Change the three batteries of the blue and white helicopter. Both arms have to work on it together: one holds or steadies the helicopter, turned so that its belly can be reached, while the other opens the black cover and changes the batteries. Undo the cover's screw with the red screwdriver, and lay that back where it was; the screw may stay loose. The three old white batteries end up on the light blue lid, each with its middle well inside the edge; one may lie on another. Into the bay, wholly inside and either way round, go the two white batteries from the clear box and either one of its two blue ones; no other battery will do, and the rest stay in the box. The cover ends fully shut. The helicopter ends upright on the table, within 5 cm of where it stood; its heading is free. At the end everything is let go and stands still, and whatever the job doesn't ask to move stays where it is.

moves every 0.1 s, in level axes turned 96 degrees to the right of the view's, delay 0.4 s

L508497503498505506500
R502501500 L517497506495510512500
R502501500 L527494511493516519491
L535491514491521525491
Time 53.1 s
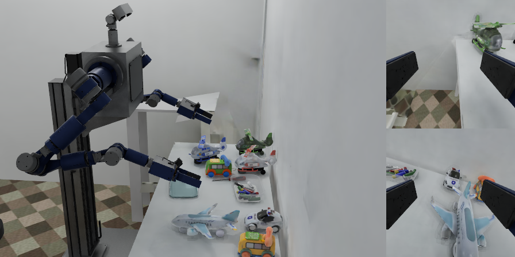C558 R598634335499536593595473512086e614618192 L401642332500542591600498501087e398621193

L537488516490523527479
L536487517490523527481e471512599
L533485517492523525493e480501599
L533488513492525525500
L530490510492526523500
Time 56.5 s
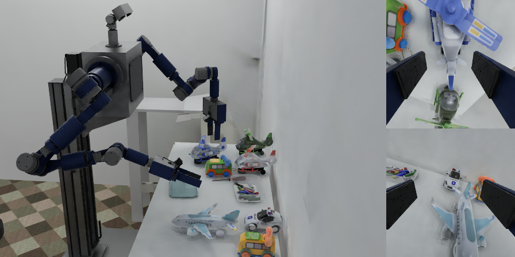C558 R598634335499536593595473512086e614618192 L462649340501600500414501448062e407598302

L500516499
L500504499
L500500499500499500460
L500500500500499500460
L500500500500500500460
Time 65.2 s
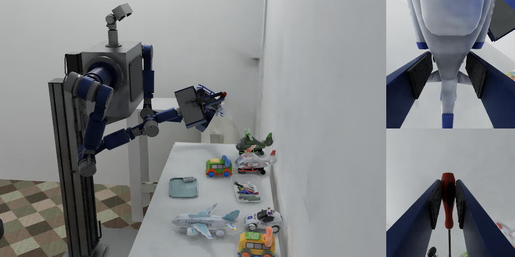C558 R518573350479466592547579540017e565626219 L476600341577443528564565458045e427628252

hold
hold
hold
R496501503
R490504507
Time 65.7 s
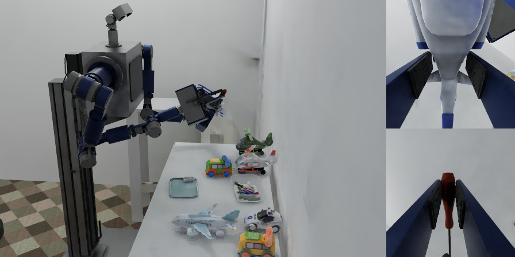C558 R513574351481465592543581540017e556621217 L476600341577443528564565458045e427628252

R489505504
R491506500
R495504499
hold
hold
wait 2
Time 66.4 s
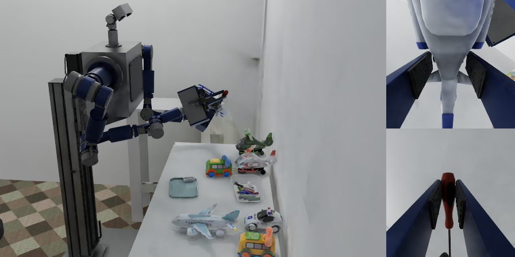C558 R508577353481465592542581540017e554620218 L476600341577443528564565458045e427628252

R500501500
R499502500
R498501500
R497502499
R497503499
R496503499
R498502499
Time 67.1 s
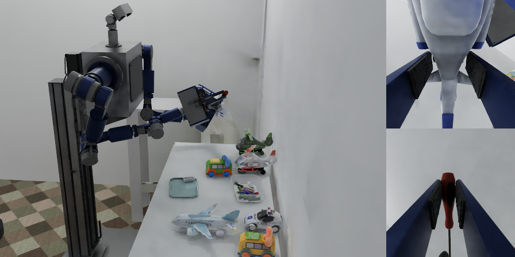C558 R508577352481464592542581540017e553620217 L476600341577443528564565458045e427628252

hold
hold
hold
R499501500501499500490 L500501500495504498490
R498501500 L500501501490508497490
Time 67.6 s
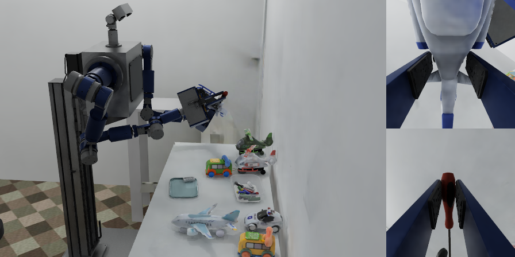C558 R507578352482464592543581540017e553620217 L475600341577442528564565458045e427629252

R498501499503498501490 L501501501482513494490
R498502499504497502490 L501501501476518491490
R499501500505496502490 L501502501470523489490
R500500500506496502490 L502503501465526487490
R500500500506496502490 L502503500463527487490e495502498
R499501500506495502490 L502503499464527487490
R499500500506495502490 L502503499464527487490
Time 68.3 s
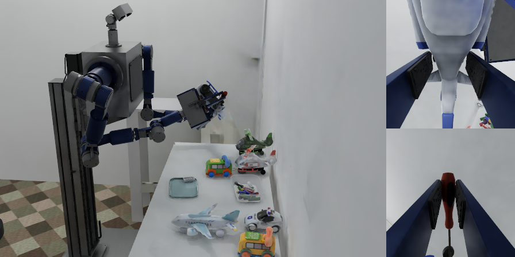C558 R506578352478457588538579548017e558623221 L476601342577442528549523416045e424629251

R500500500505496502490 L502502498463527487490
R500500500505496502490 L502502497464527487490
R499501500506495502490 L502502497464527487490
R499501500506495502490 L502501497464527487490
R500500501506495502490 L501501497464527487490e491501498
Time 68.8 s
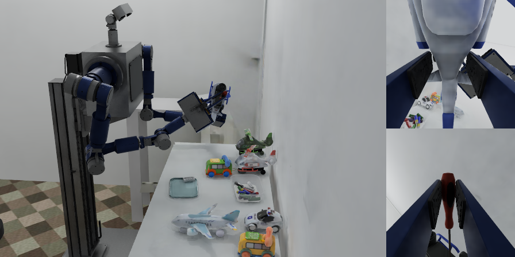C558 R506578352474447581532574559017e566627229 L477602341577443529495450414045e418631250

R500500501506495502490 L501500497464527487490e490501498
R500500500506496502490 L501499497464527487490
R500500500505496502490 L500499497464527487490
R500500500505495502490 L500499497464527487490
R500500500506495502490 L499499498464527487490
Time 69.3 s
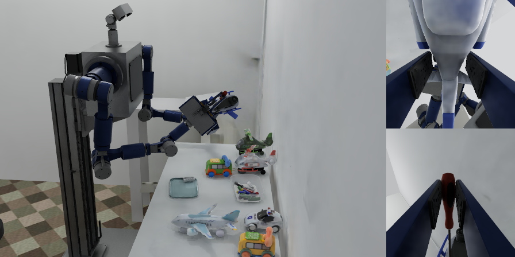C558 R506578352470438573524569569017e571629236 L477602340577442529449418473045e411631249

R500500500506495502490 L499498498464527487490
R500500500506495502490 L498498499464527487490e485499501
R500500500506496502490 L498498499463527487490e486498502
R500500500506496502490 L499497500464527487490
R500500501505495502490 L498498500464527487490
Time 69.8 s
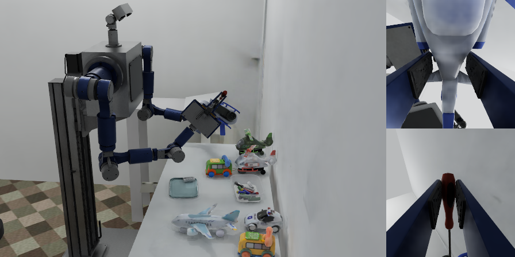C558 R506578352467429562515561578017e574630245 L477601338577443529441453565044e400631249

R500499500506495502490 L497498501464527487490
R499501500506495502490 L498498501463528487490
R500500500506495502490 L498498502464527487490
R500500500506496502490 L497498503464527487490e493497505
R500500500506496501490 L498499503464527487490e499499503
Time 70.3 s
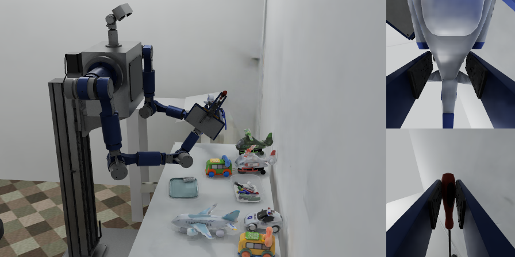C558 R506578352466422552507554584017e575628253 L476600338577443529478519596044e392630252

R499499500506495501490 L499499503464527487490
R500499500505495502490 L499499503467525488490
R500500500504496502490 L499500503470522489490e499499503
R500500500504497501490 L499500502477517491490e506503497
R499499500503498500490 L500500501484511494490
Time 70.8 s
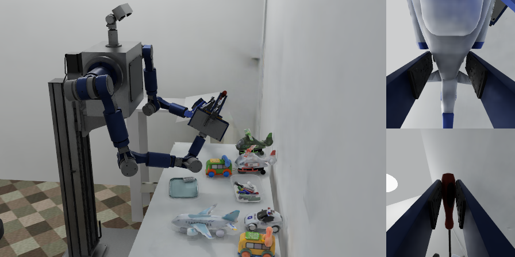C558 R507578351465415540498543590017e574625264 L475600340577443528540578549044e385627256

L500500501492506497490
hold
Le504502498
Le504502497
hold
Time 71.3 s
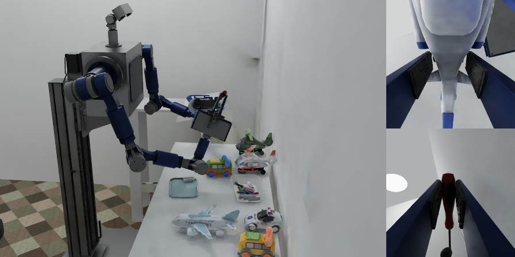C558 R506578351465413534494539592017e573622269 L475600341577443529557582511044e384626258

hold
hold
R510494504
R520487507
R520495508497504495490
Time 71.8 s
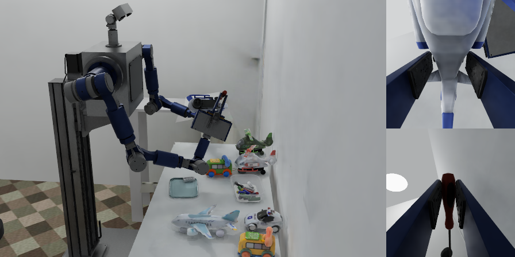C558 R506578352465413534494539592017e575623268 L475600341577443528557582511044e384626258

R516505509493508491490 Le508504494
R511520509489512486490 Le509504493
R508531509485515481490
R507534508484515480490
R507537507484516479490
R507537507483515478490 L500499498505497501490
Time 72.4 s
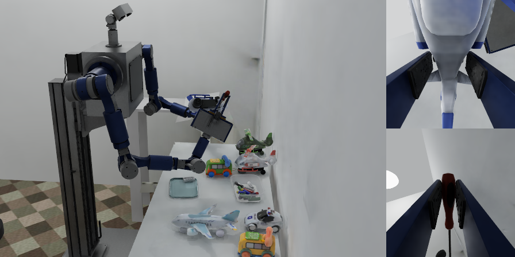C558 R514579356457422547508548587017e585627260 L475599341577443528557582512044e386627257

R507538507482514479490 L501498497509494501490
R506536506483512479490 L501497495514490502490
R505534506482510479490 L501497493519488503490
R505531505481507480490 L502497493521487503490e525506493
R505532505480504480490 L502496493520487502490e526506494
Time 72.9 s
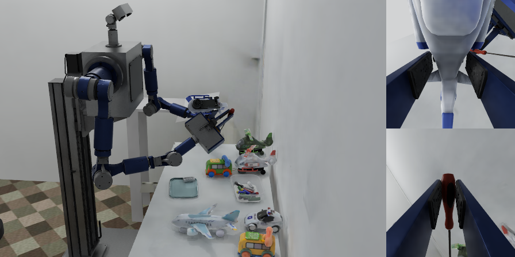C558 R517598360452462579552560561017e597632243 L476599340576441528555581520045e389628256

R504531504480502480490 L502497493520487502490
R504528503479500481490 L502497493520487503490
R503525503478497483490 L502497493520487503490
R501524502477495483490 L502496493520487503490
R501523502476493484490 L502496493520487503490
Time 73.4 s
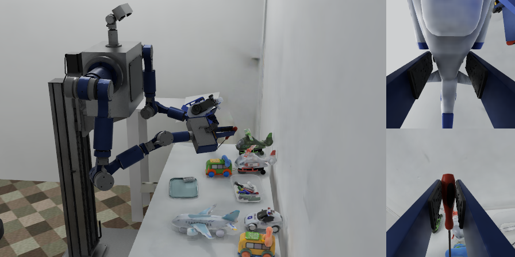C558 R519619363457518588582549530017e604628252 L476597336573435522539565565045e399630253

R501521501475492485490 L502497493520487503490
R501521500474492485490e476472549 L502497493520487502490
R500521500475492486490e469471543 L502497493520487502490
R499523501478493486490 L502497494520487503490
R496524502480494487490 L502498494520487503490
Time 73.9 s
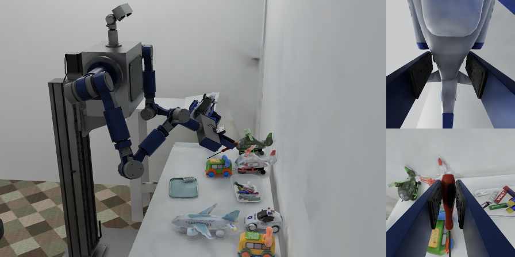C558 R521632363461563567592534521017e603618276 L477595332572432515518539590045e405631254

R492530503487497489490 L501498495516490503490
R490536505495500490490 L501498496511493502490
R488540508501501492490 L501500498505496501490e508500499
R486543510504502494490
R488539511503502497490
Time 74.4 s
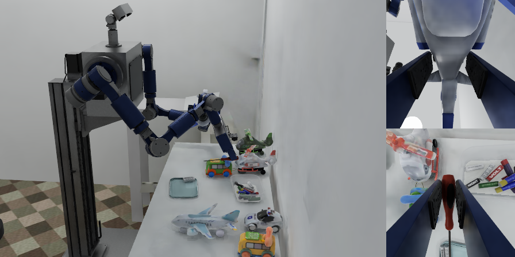C558 R520646365476591534596518520017e589605294 L478593328573432507495504600045e410630256

R492533512
R495523508
R497514504e492502497
R497507503
R498505501
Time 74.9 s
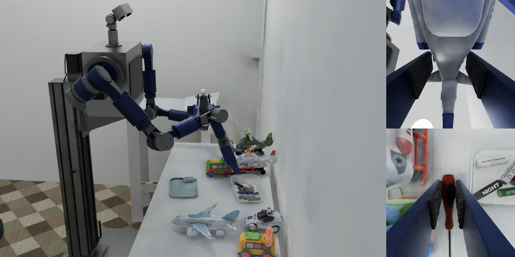C558 R515668370486592537598509517017e579605293 L478593328573432506491499600045e411630255

R499502500500499500514
R500501499500499500509
R500502498
hold
hold
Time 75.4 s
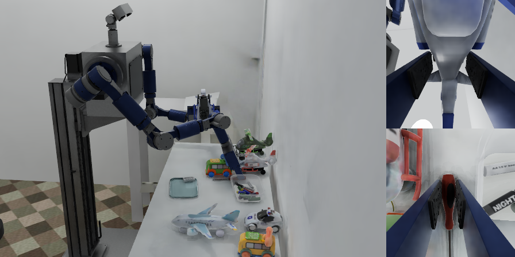C558 R513671373485591539598510517023e576604293 L478593328573432506491499600045e411630255

hold
hold
hold
hold
hold
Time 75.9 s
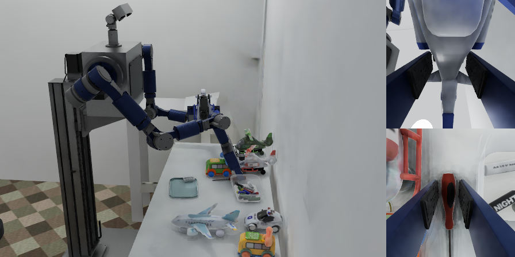C558 R513671373484591539598510517026e576605293 L478593328573432506491499600045e411630255

hold
R502488494
R503475489
R505466488498499501507
R508462488497498503507
R512455487496495505500
R515449487495492507500
R514446486499486507500
R510447484503481506500e521497504
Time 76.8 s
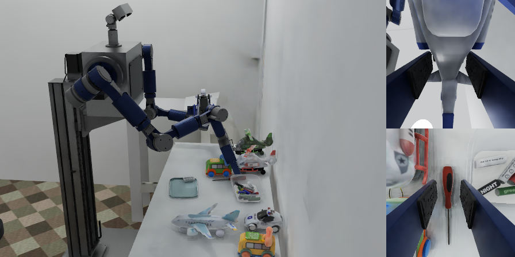C558 R516656366482592534597512519032e582604294 L478593328573432506491499600045e412630255

R507447482506477506500e520497503
R504447481508475507500
R502449480509474507500
R498451480510474507500
R493453479510473507500
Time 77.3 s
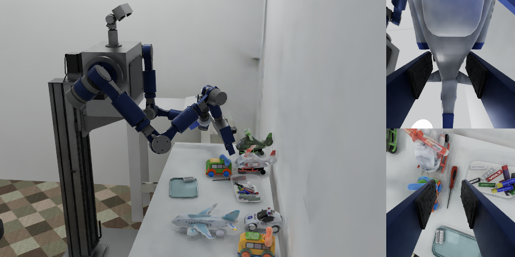C558 R522628357461588527584522550032e593601298 L478593328573432506491499600045e412630255

R488455477510473506500
R482458476510473507500
R477460475510473507500
R473463474510474507500
R470464473510474507500
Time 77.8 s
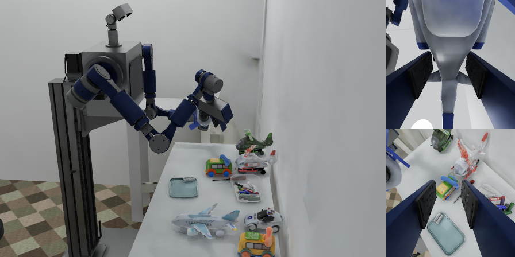C558 R518602346439578517546517587032e599595301 L478593328573432506491499600045e412630255

R470473476508477505500
R471481479507481505500
R472496486505488504500
R473509492502494502500
R480512495501497500500
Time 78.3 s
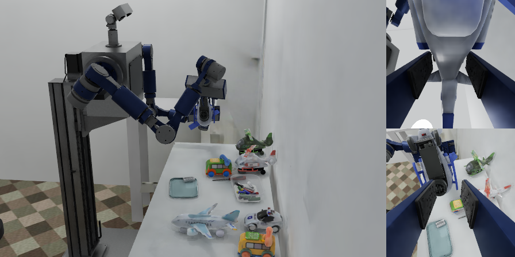C558 R505586334428569500504504600032e594590305 L478593328573432506491499600045e412630255

R486510497
R492505499
R498501499
hold
hold
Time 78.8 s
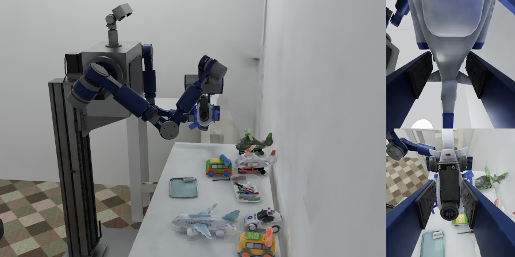C558 R493589329426567494492500600032e587590305 L478593328573432506491499600045e412630255

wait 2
R496502500501498501500
R492505500502497502500
R492506499
R493505499
R496503500
hold
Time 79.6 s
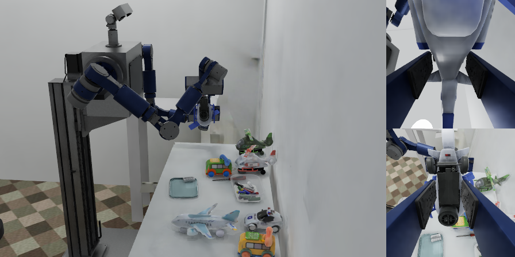C558 R491590329425566493489498599032e586591305 L478593328573432506491499600045e412630255

hold
hold
R500501499501500500500
R499502499502501499500
R498503499
